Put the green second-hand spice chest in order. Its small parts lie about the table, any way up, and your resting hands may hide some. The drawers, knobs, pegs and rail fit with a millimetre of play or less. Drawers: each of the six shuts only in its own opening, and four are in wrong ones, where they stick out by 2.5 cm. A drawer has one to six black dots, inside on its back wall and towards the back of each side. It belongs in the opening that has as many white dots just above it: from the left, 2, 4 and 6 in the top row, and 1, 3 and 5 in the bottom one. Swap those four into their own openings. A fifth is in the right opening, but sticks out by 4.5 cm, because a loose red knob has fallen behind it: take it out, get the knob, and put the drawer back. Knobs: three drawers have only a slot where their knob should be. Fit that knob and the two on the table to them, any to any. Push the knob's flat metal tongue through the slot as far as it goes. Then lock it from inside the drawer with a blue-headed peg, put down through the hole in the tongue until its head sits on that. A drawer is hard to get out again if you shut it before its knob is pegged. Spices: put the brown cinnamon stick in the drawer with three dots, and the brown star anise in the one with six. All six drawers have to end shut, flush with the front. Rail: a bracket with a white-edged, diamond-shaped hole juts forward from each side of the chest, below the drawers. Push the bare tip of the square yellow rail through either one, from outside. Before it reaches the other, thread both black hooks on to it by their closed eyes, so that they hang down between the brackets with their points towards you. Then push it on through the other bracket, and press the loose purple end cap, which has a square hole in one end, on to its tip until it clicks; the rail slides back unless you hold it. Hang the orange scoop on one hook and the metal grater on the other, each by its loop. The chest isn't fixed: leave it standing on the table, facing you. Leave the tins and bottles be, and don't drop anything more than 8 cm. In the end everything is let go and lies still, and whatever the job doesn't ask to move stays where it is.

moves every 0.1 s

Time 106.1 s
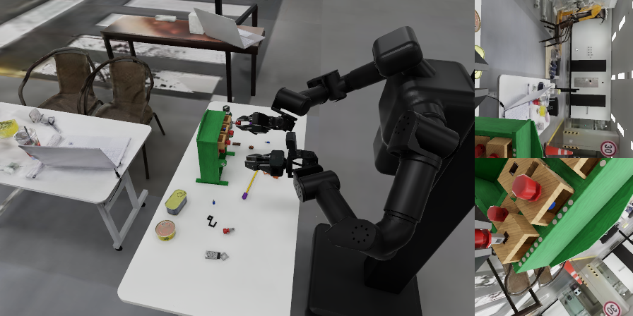C543 R499703522416532545510429569019e604677550 L507692450402511519519499598018e587675358

hold
hold
R498500500500500500509
R497500500
R497500500
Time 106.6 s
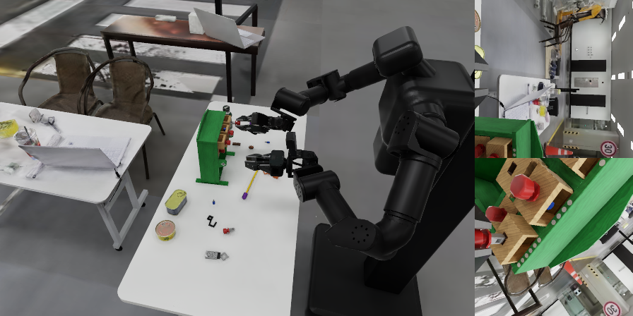C543 R498703522416532545510429569020e604677549 L507692450402511519519499598018e587675358

R498500500
R496500500
R493500501
R495500501
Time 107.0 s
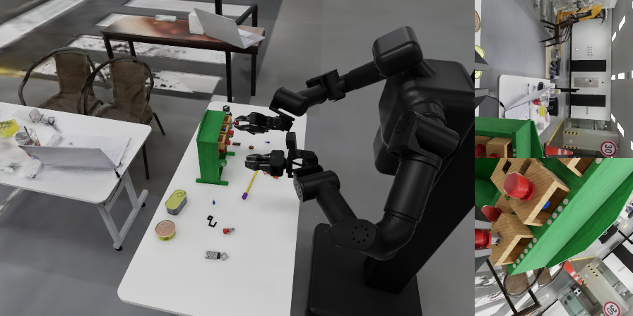C543 R496703522416532545510429569020e603676549 L507692450402511519519499598018e587675358

R498500501
hold
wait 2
R497500500
R494500501
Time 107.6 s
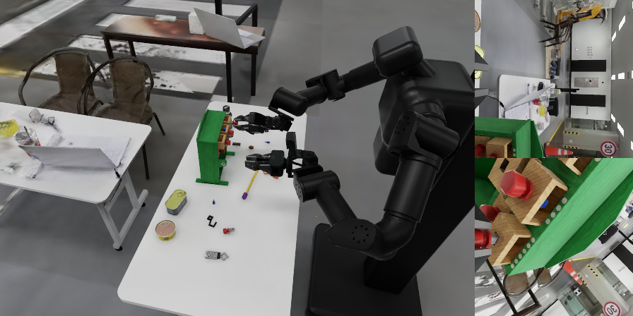C543 R495703522416532545510429569020e602676549 L507692450402511519519499598018e587675358

R493500501
R493500501
R493500501
R494500501
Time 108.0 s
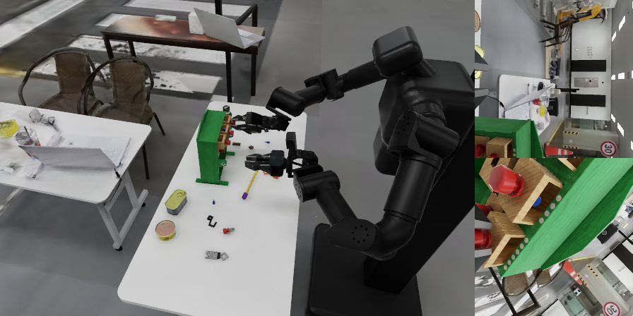C543 R493703522416532545510429569020e601675548 L507692450402511519519499598018e587675358

R496500500500500500514
R498500500500500500508
hold
hold
